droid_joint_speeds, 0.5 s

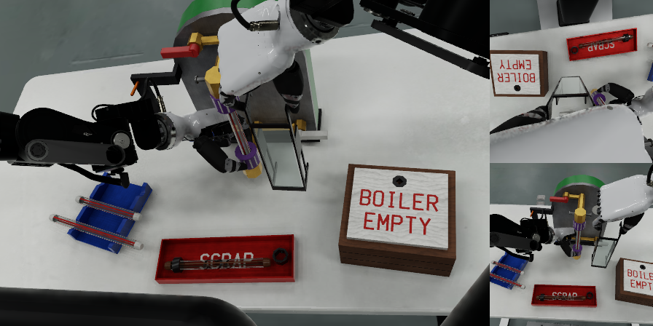R joints 127 -42 -33 90 -97 -8 42, 370 -94 279, -10 2 -99, 8 100 1, 52, tips -42 116 190, -42 183 204, -49 122 152, -69 128 142, -89 134 133. L joints -93 9 31 -79 19 16 15, 440 -14 78, -11 -68 -72, 99 -12 -4, 36, tips 37 93 198, 40 163 210, 44 111 154, 66 116 149, 87 119 142. Camera 6 -209 714, 53 25 -81, 13 -97 -22

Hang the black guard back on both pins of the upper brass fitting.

[0.07, 0.03, -0.08, 0.05, 0.04, -0.06, -0.03, 0.62, 0.000, 0.000, 0.000, 0.000, 0.000, 0.000, 0.000, 0.000, 0.000, 0.000, 0.000, 0.000, 0.000, 0.000, 0.000, 0.05, 0.03, -0.05, 0.07, 0.11, -0.14, -0.05, 0.80, 0.000, 0.000, 0.000, 0.000, 0.000, 0.000, 0.000, 0.000, 0.000, 0.000, 0.000, 0.000, 0.000, 0.000, 0.000]
